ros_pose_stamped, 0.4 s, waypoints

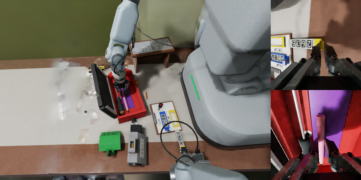R 422 -71 60, -6 26 -96, -98 -20 0, 13. L 116 275 28, -29 -45 -84, -6 89 -45, 8. Camera 379 439 911, -3 -54 -84, -100 8 -1
right_pose: {position: {x: 0.4215, y: -0.0709, z: 0.0601}, orientation: {x: -0.768, y: 0.626, z: 0.107, w: 0.085}}
right_gripper: {position: 0.0134}
left_pose: {position: {x: 0.1160, y: 0.2752, z: 0.0280}, orientation: {x: -0.005, y: -0.960, z: 0.236, w: 0.149}}
left_gripper: {position: 0.0076}

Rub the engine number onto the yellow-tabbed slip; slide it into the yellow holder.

right_pose: {position: {x: 0.4232, y: -0.0725, z: 0.0584}, orientation: {x: -0.767, y: 0.627, z: 0.106, w: 0.085}}
right_gripper: {position: 0.0260}
left_pose: {position: {x: 0.1116, y: 0.2707, z: 0.0294}, orientation: {x: -0.008, y: -0.959, z: 0.241, w: 0.152}}
left_gripper: {position: 0.0000}
